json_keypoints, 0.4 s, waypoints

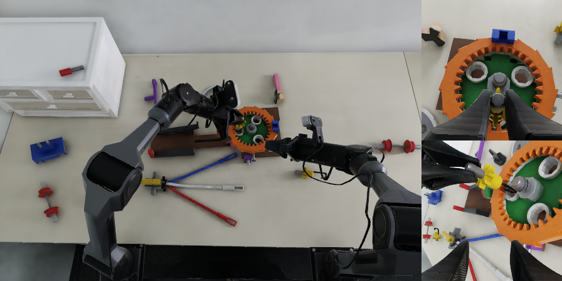R 307 -128 161, 34 81 -47, 27 -57 -78, 34. L 389 -35 160, 10 -68 -72, -99 -17 2, 12. Camera -11 4 989, 37 5 -93, 2 -100 -4
{"right": {"points": [265.9, -225.3, 217.6, 300.0, -112.6, 182.0, 314.3, -143.2, 139.9]}, "left": {"points": [376.6, 47.4, 246.4, 372.9, -37.3, 160.0, 404.4, -31.9, 159.2]}}

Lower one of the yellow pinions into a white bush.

{"right": {"points": [266.5, -225.0, 219.2, 300.0, -112.3, 182.7, 315.0, -143.9, 140.4]}, "left": {"points": [376.5, 47.1, 228.7, 378.8, -36.3, 141.8, 398.5, -32.9, 141.4]}}
